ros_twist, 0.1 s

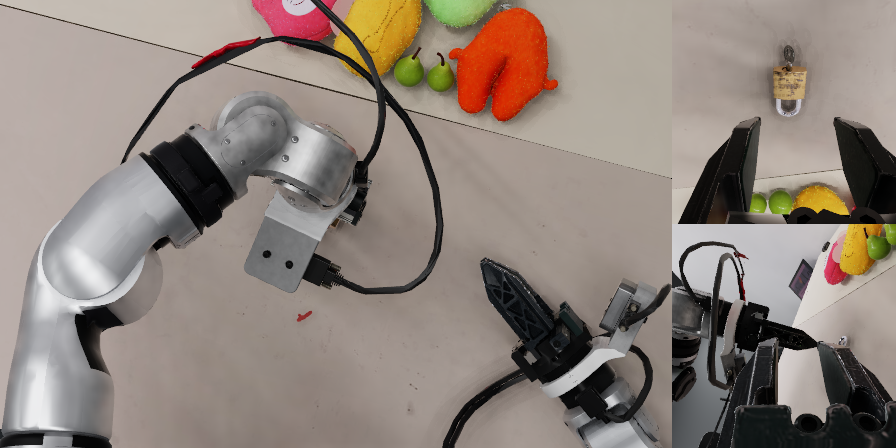R 285 -97 95, 60 80 9, 37 -17 -91, 23. L 324 53 55, 13 -3 -99, 23 97 0, 39. Camera 124 -4 846, 22 5 -97, 24 -97 0

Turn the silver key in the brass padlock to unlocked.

right_twist: {linear: {x: 0.000, y: 0.000, z: 0.000}, angular: {x: 0.00, y: 0.00, z: 0.00}}
right_gripper: {position: 0.024}
left_twist: {linear: {x: -0.005, y: -0.007, z: -0.019}, angular: {x: -0.01, y: 0.01, z: -0.03}}
left_gripper: {position: 0.040}
